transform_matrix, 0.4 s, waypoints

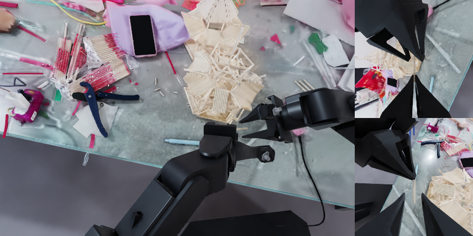R 362 151 163, 8 71 -70, 99 2 14, 35. L 355 203 165, 63 -43 -64, -71 0 -70, 3. Camera 152 368 699, 42 -9 -90, -10 -99 5
right matrix: -0.112 0.990 0.085 0.362 0.701 0.018 0.713 0.151 0.704 0.139 -0.696 0.163; gripper: 0.035
left matrix: -0.300 -0.712 0.634 0.355 -0.902 -0.004 -0.431 0.203 0.309 -0.702 -0.642 0.165; gripper: 0.003

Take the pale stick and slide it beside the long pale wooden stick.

right matrix: -0.109 0.990 0.089 0.363 0.702 0.013 0.712 0.152 0.704 0.140 -0.696 0.163; gripper: 0.000
left matrix: -0.300 -0.713 0.634 0.355 -0.902 -0.004 -0.431 0.203 0.310 -0.701 -0.642 0.165; gripper: 0.000
